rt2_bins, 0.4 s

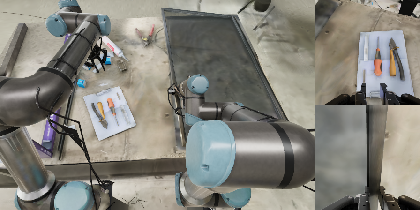R 492 -139 124, 49 15 -86, -2 99 16, 19. L 592 249 231, -29 -20 -94, -38 92 -8, 28. Camera -81 -10 934, 53 -2 -85, -6 -100 -1

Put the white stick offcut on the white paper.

0 128 131 91 112 128 128 255 128 128 128 128 128 128 174
